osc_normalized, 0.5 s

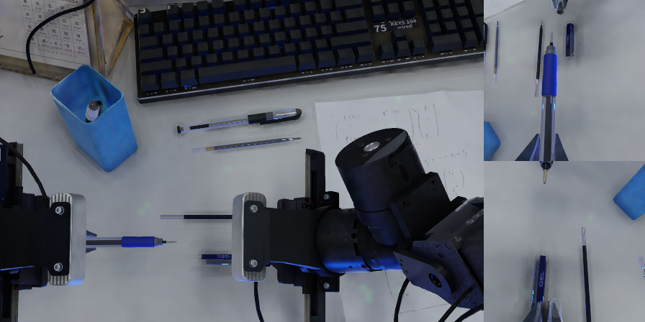R 299 26 52, 24 77 -60, 94 -3 34, 7. L 285 189 96, 30 -66 -69, -92 0 -40, 9. Camera -5 0 715, 52 5 -85, 1 -100 -6

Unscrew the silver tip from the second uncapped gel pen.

[0.029, -0.128, -0.164, -0.007, 0.441, 0.004, 1.00, -0.004, 0.002, 0.003, -0.017, -0.560, -0.017, 1.00]
